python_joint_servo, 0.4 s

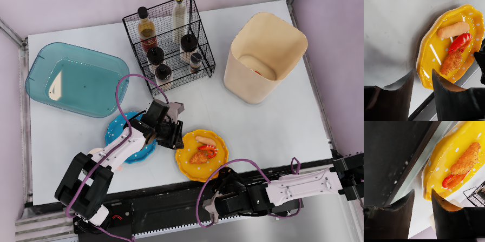R joints 95 60 19 -29 27 -41, 82 -140 25, 43 34 -84, 63 55 55, 29. L joints -41 106 59 -20 28 -18, 211 3 35, -3 -60 -80, -48 -69 53, 30. Camera 25 17 1046, 26 -4 -97, -17 -99 -1
right.servo_j([1.650, 1.046, 0.324, -0.512, 0.467, -0.709])
right.gripper.move(0.029)
left.servo_j([-0.717, 1.842, 1.023, -0.349, 0.484, -0.314])
left.gripper.move(0.030)

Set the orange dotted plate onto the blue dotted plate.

right.servo_j([1.633, 1.060, 0.328, -0.484, 0.439, -0.738])
right.gripper.move(0.023)
left.servo_j([-0.720, 1.861, 1.010, -0.323, 0.476, -0.313])
left.gripper.move(0.023)
